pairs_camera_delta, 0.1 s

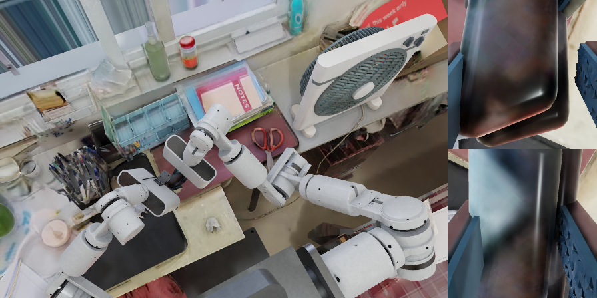R -136 83 1102, -26 32 91, 74 67 -2, 28. L -161 111 1088, 32 -3 95, 78 58 -25, 41. Camera 1217, 0 -40 -92

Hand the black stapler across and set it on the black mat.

R: position x=+0 y=+0 z=+0 grip=-11 | L: position x=+0 y=+0 z=+0 rotation rx=+0.3 ry=+0.0 rz=+0.0 grip=-19
